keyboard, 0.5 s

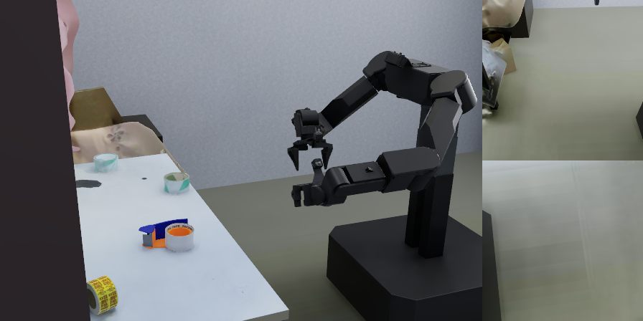R 243 703 1864, 7 89 -45, -97 -4 -22, 99. L 212 718 1671, -29 34 89, 95 1 31, 99. Base. Camera 796, 0 34 94, 100 0 0

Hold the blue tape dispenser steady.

R> d15 r12 s23 i2 q6 l1 L> r5 w4 e5 l1
